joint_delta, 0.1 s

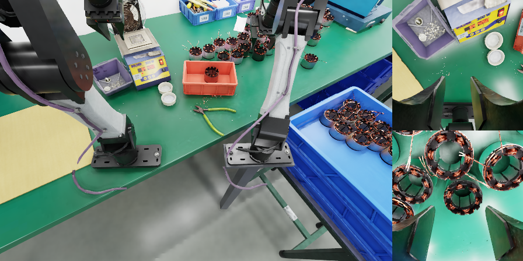R joints -13 135 120 -57 -4 -10, 488 -305 62, 31 -1 -95, -3 -100 0, 71. L joints 4 75 82 -69 2 3, 268 215 242, 47 1 -88, 1 -100 0, 34. Camera -253 17 544, 54 -4 -84, -4 -100 2

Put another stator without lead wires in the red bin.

R496497474534505505501 L500500500500500500501
